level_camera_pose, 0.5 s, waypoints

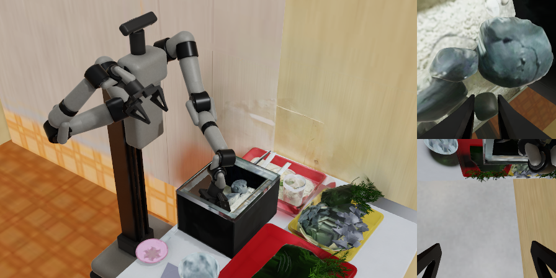R -174 829 1357, 65 63 -43, 56 -2 83, 89. L -11 1270 1347, -35 91 -23, -84 -41 -34, 23. Camera 1337, 0 56 83, 100 0 0
R457707589565563457556498583089 L497818587465591477416459466023

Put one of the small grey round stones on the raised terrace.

L507808587467591475407465492019
